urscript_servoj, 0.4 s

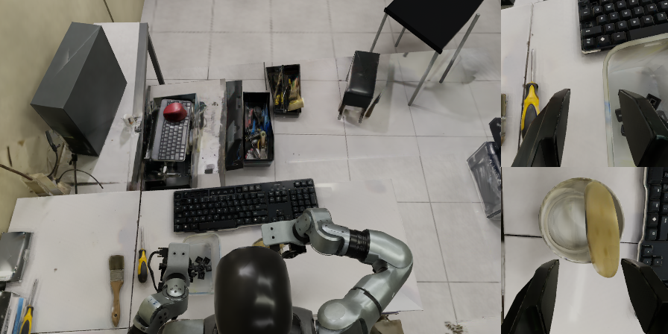R joints -71 -60 48 -37 27 67 61, 218 -72 155, -3 36 -93, 100 6 0, 50. L joints 9 48 4 -54 -70 57 51, 215 198 106, 73 10 -67, -6 -98 -21, 38. Camera -33 19 1085, 45 -2 -89, -5 -100 0
servoj([-1.2370, -1.0479, 0.8383, -0.6427, 0.4675, 1.1774, 1.0731]) # right
rq_move(101) # right
servoj([0.1554, 0.8323, 0.0630, -0.9385, -1.2148, 0.9943, 0.8891]) # left
rq_move(137) # left

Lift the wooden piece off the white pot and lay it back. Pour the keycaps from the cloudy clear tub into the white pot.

servoj([-1.3172, -0.9959, 0.9103, -0.5875, 0.4226, 1.1577, 1.1025]) # right
rq_move(103) # right
servoj([0.1126, 0.8406, -0.0185, -0.9154, -1.2073, 0.9677, 0.9562]) # left
rq_move(139) # left
